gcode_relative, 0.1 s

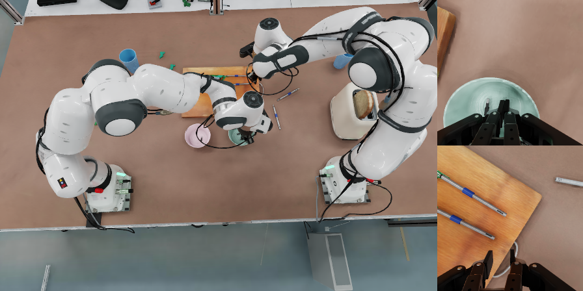R 469 -182 64, 1 -3 -100, 53 -85 3, 30. L 181 -96 25, -1 0 -100, -92 -38 1, 5. Camera -230 25 1098, 33 0 -94, -4 -100 -1

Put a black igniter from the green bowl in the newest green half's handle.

T1 G91 G1 X-4.0 Y-19.0 Z-0.3 A0.0 B-0.2 C-11.1 S30.0
T2 G91 G1 X0.0 Y0.1 Z0.4 A0.0 B-0.1 C0.1 S0.0
